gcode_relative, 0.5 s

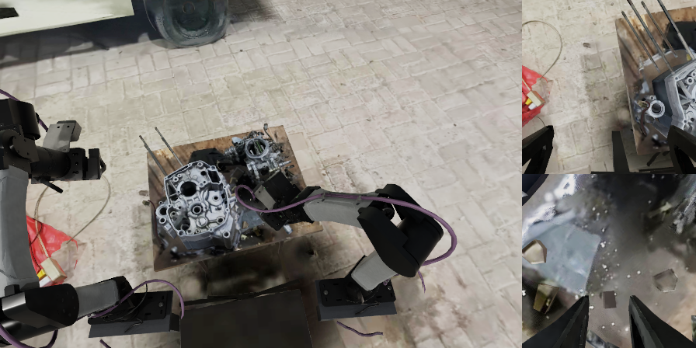R 243 -90 34, 30 31 -90, 74 -67 1, 32. L 271 360 303, 46 1 -89, 2 -100 0, 90. Camera -118 -36 872, 52 -4 -85, -7 -100 0

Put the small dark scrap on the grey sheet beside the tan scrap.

T1 G91 G1 X-1.4 Y-1.4 Z-13.0 A-0.4 B0.2 C-0.4 S32.6
